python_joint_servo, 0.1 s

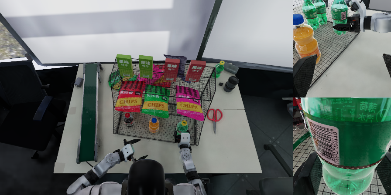R joints -6 -28 16 5 30 -3 -11, 347 -187 73, 98 4 -22, 3 -100 -3, 58. L joints -1 61 -25 -35 -42 7 -21, 212 31 161, 42 -87 -26, -90 -43 0, 83. Camera -4 -15 1108, 48 3 -88, 2 -100 -2
right.servo_j([-0.105, -0.482, 0.276, 0.088, 0.528, -0.047, -0.197])
right.gripper.move(0.058)
left.servo_j([-0.025, 1.066, -0.444, -0.614, -0.735, 0.118, -0.367])
left.gripper.move(0.083)

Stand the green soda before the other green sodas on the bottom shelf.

right.servo_j([-0.176, -0.445, 0.282, 0.219, 0.491, -0.087, -0.193])
right.gripper.move(0.018)
